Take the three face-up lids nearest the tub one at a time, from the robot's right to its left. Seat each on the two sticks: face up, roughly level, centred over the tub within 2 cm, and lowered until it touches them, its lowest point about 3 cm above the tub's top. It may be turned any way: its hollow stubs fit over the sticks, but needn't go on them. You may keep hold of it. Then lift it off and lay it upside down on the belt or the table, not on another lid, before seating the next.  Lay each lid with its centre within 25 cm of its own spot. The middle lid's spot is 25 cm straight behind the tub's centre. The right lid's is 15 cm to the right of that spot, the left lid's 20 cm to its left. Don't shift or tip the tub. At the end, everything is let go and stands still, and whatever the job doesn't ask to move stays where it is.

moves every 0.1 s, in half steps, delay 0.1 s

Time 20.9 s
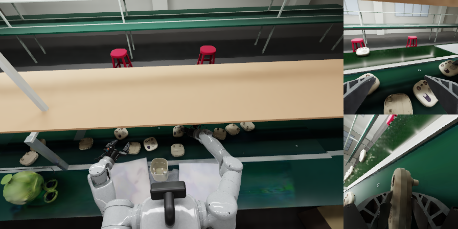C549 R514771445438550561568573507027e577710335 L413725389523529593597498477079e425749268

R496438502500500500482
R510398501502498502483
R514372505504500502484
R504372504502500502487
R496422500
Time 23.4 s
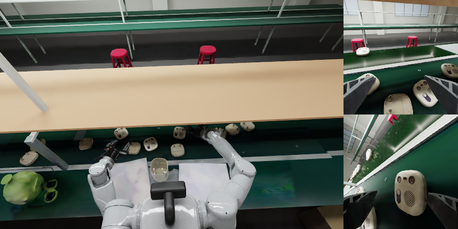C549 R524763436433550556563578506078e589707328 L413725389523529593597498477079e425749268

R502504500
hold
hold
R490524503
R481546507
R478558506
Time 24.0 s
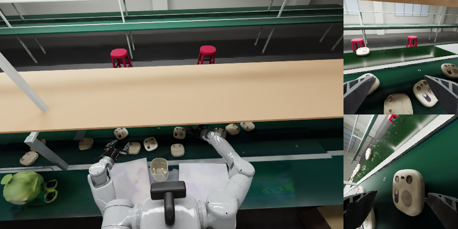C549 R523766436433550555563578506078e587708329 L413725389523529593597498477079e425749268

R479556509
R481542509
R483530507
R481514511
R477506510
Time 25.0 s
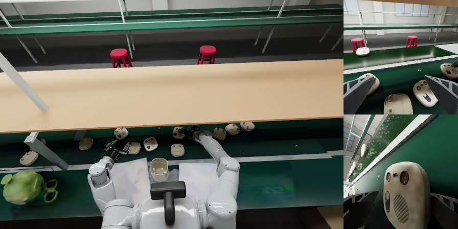C549 R512777441433550555563577506068e573713336 L413725389523529593597498477079e425749268

R500484506502500500486
R498482506500500500478
R493478508500500500484
R491478507502500502476
R491482507502500502483
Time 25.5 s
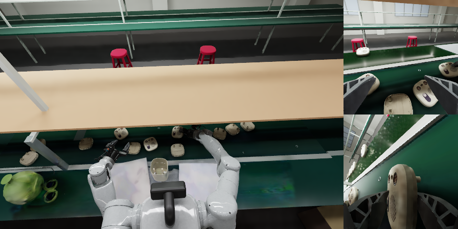C549 R511773442433551555563577506033e573711336 L413725389523529593597498477079e425749268

R491482507500500500476
R487478507500500500480
R498436504502500502481
R512400499502500502483
R514374505504502502484
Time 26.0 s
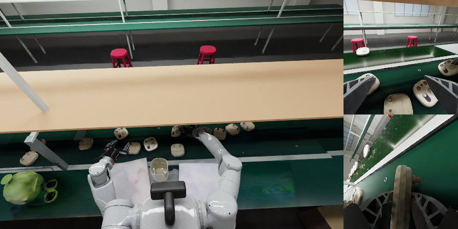C549 R511763442433551554563577505024e576709336 L413725389523529593597498477079e425749268

R502370504504500500484
R496416502502498502484
R500462506
hold
hold
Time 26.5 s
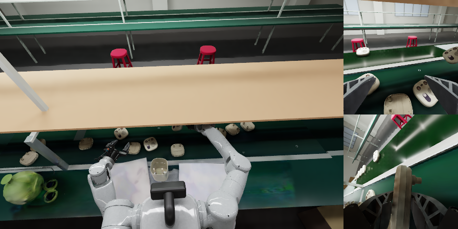C549 R512747442433550555563577506024e583703335 L413725389523529593597498477079e425749268

hold
hold
R492500493e502504496
R478504472499494508490e509512489
R458506443497488516490e518524475
R448510414493486522490e525536462
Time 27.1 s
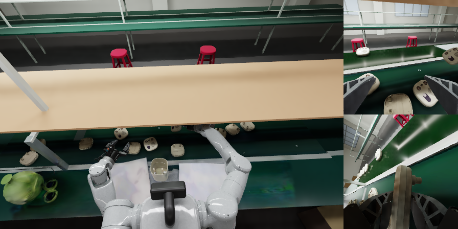C549 R507748437429547552559581508024e585706331 L413725389523529593597498477079e425749268

R435500389492482530490e531542450
R433488371494480534490e536542440
R438476357494480534490e539540431
R444458346494480534490e539536425
R451444340494478534490e540528421
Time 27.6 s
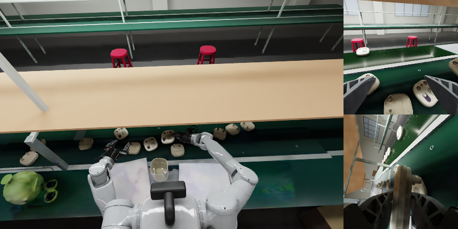C549 R492743408412529537535593511024e592714319 L413725389523529593597498477079e425749268

R459434341496478534490e537518422
R467430345496480530490e535508426
R474430354496482526490e533500432
R479432368496482524490e528496442
R484440389497484518490e521492453
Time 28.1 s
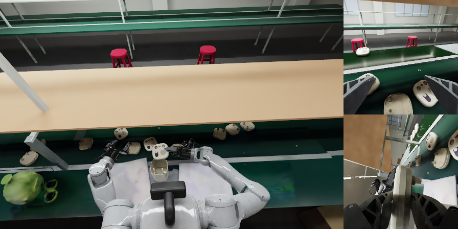C549 R482724366402502517504599511024e601717301 L413725389523529593597498477079e425749268

R490454415497488512490e516492465
R494472447497492508490e509494479
R498490478e505498490
R500496494
hold
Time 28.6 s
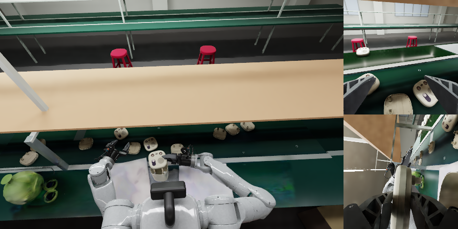C549 R481718355401497511498600510024e603716295 L413725389523529593597498477079e425749268

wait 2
R500516500
R500532500
R500538500
R500530500
R500524500
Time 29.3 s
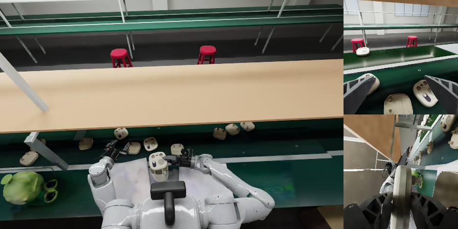C549 R481722355401497511498599510024e603718295 L413725389523529593597498477079e425749268

R500520500
R500516500
R500516500
R500516500
R500516498
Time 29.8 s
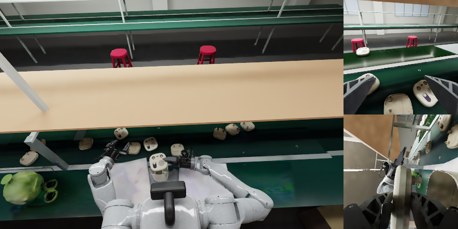C549 R481727355401496511498599510024e602719294 L413725389523529593597498477079e425749268

R498512498
R498512500
R500510500
R500508498
R500508498
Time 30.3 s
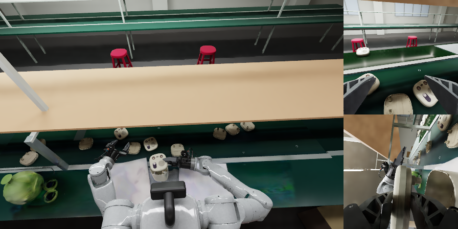C549 R481727355401496511497599510024e601720294 L413725389523529593597498477079e425749268

R500508500
R500508500
R500508500
R500508500
R500506500
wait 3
R500488500
R500476500
R500458504510502499490
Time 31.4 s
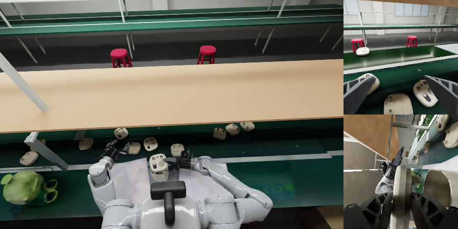C549 R481728355401498511499600509024e602719294 L413725389523529593597498477079e425749268

R501444508518504497490
R504446528528506494490
R507452543537506492490
R510464555539506493490
R510474561539504493490
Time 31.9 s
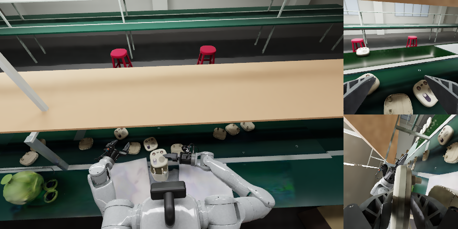C549 R482721361401503515508595530024e603717297 L413725389523529593597498477079e425749268

R510480561537504490490
R510480561537504490490
R510480561537502490490
R510482561537502490490
R508484559537502489490
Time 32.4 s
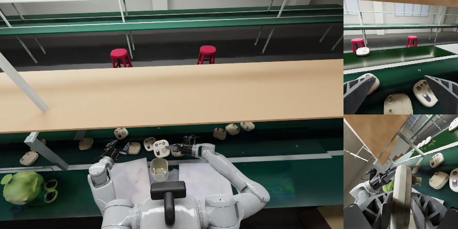C549 R486721378403511521522576562024e599718305 L413725389523529593597498477079e425749268

R508486557537502489490
R508486557537500489490
R508492557535498488490
R506494557535498488490
R506498555535498486490
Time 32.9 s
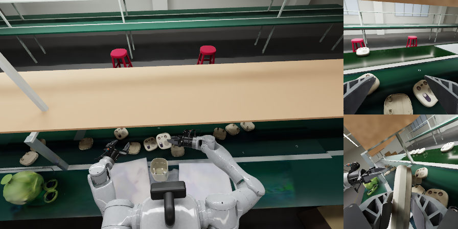C549 R489723393405518527532548582024e596717312 L413725389523529593597498477079e425749268

R506502553535498486490
R506504553535498486490
R507508549535496486490
R507508547535496484490
R507514547533496484490
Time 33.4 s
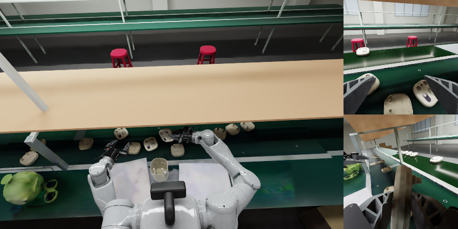C549 R491729406408524532536517592024e592715318 L413725389523529593597498477079e425749268

R505514546533494484490
R505518544533494482490
R503518544533494482490
R503520542531492482490
R503520540531492482490
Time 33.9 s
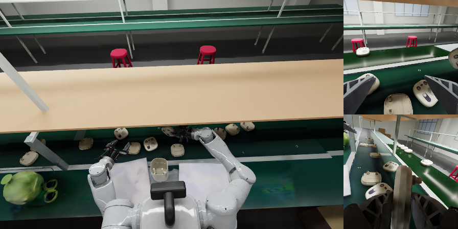C549 R494738419412531537531479593024e587713325 L413725389523529593597498477079e425749268

R505520542531492482490
R505522542529492482490
R503524540529492480490
R503524540529490480490
R504526536529490480490
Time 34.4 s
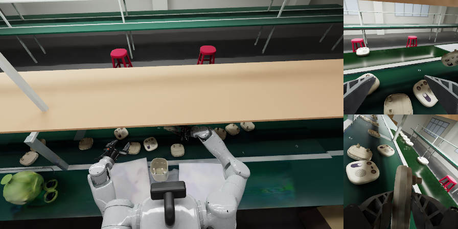C549 R497747430416537540517448584024e581712331 L413725389523529593597498477079e425749268

R504530536529490480490
R502534530529490480490
R502536528528490478490
R500538522528488478490
R499536520528488478490
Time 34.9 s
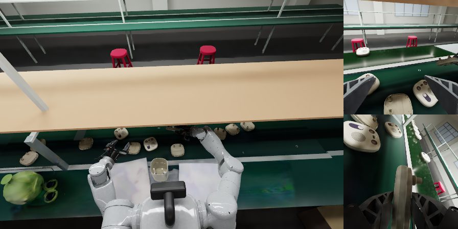C549 R500759438422544544497426567024e575711335 L413725389523529593597498477079e425749268

R499536514526488478490
R499532510526486478490
R499528508526486478490
R497524508526486476490
R494516504513492487490
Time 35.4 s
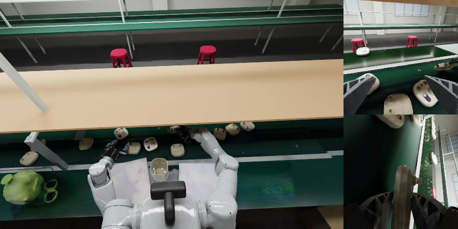C549 R501770441428550547471416545024e570711338 L413725389523529593597498477079e425749268

R492510501
R494508504500498502514
R492512503500498502510
R492510505500500502522
R494510504500500502515
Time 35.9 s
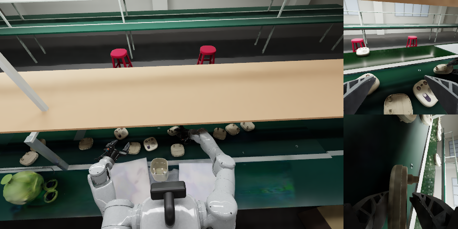C549 R501773442428550547470415544037e567712339 L413725389523529593597498477079e425749268

R500506500500500502522
R504504496498500502515
R517496487498498502515
R531488482500500500509
R540466477500500500513
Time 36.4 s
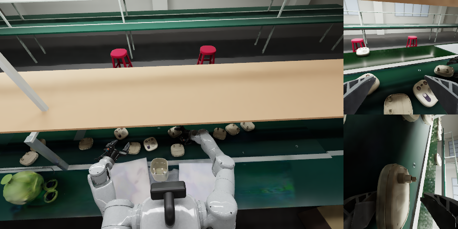C549 R503775441428550547470415544068e568712338 L413725389523529593597498477079e425749268

R538448473500498502509
R531416480
R525398484
R511424493
R500466498
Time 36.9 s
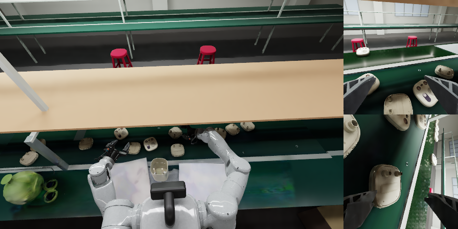C549 R512760435428551547469415544078e584707332 L413725389523529593597498477079e425749268

R494494498
R496494498
R496494498
R496494500
R498496500
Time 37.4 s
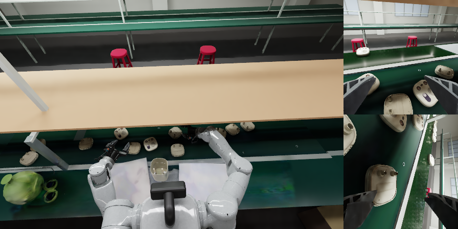C549 R512758435427550547470415543078e585706332 L413725389523529593597498477079e425749268

R498496500
R498496500
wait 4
R492502501502498498500e496500504
R468506504510494495500e485498511
R438510504521484491500e472494522
R410514496529474486500e458490533
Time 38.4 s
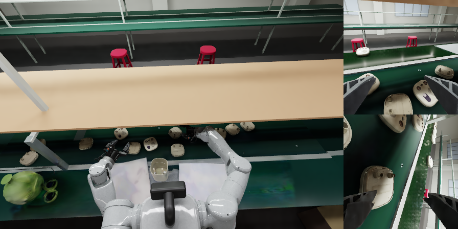C549 R508758436426549547467413537078e583705334 L413725389523529593597498477079e425749268

R391514486535466482500e449484539
R378510474539458481500e441480540
R376508459542450479500e437474540
R385510446541446481500e439472536
R404512439537446483500e444470530
